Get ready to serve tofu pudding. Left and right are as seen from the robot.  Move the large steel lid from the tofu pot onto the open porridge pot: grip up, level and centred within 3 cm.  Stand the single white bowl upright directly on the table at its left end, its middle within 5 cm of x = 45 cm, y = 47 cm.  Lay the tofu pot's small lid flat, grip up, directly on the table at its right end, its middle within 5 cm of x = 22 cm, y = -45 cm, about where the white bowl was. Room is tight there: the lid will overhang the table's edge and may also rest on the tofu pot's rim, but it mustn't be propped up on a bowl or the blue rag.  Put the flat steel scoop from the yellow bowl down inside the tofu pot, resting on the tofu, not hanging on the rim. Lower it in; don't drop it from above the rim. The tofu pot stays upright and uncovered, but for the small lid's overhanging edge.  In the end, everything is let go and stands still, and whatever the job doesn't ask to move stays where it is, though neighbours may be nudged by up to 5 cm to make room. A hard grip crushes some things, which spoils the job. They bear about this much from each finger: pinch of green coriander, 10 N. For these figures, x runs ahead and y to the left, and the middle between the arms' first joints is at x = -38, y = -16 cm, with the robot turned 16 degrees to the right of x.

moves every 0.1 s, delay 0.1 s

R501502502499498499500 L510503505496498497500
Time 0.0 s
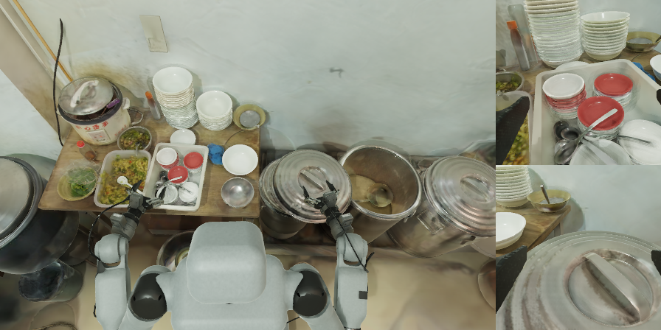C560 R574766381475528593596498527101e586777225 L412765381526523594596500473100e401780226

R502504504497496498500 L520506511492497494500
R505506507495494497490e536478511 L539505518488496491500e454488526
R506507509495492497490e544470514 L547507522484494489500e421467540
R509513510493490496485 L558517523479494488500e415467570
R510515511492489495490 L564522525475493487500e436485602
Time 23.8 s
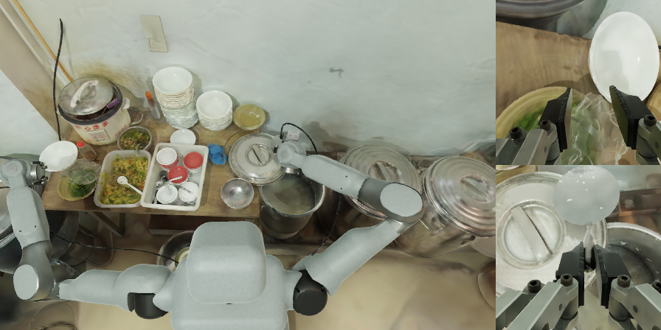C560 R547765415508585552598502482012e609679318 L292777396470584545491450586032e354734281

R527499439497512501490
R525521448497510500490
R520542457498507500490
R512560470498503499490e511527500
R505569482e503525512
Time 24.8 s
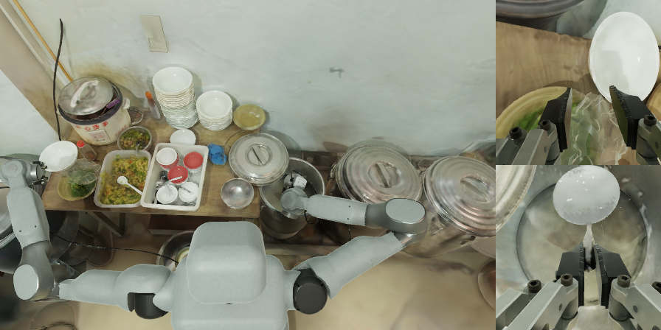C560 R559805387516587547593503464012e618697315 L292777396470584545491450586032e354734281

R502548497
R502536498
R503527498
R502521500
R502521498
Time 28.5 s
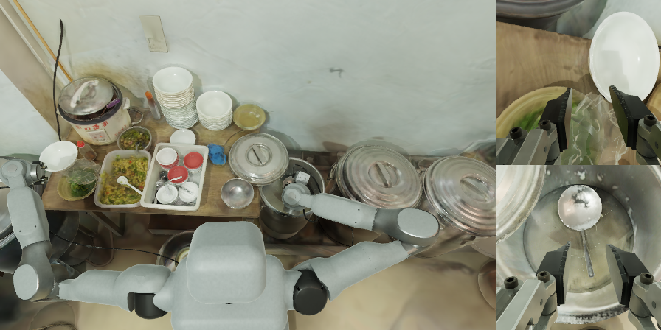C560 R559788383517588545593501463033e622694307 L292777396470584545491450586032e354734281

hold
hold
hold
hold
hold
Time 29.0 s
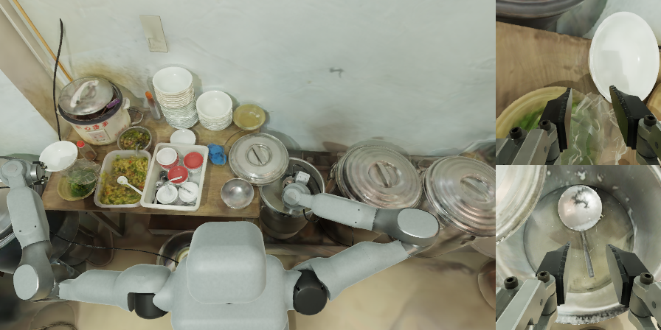C560 R559787383517588545593501463033e622694307 L292777396470584545491450586032e354734281

done
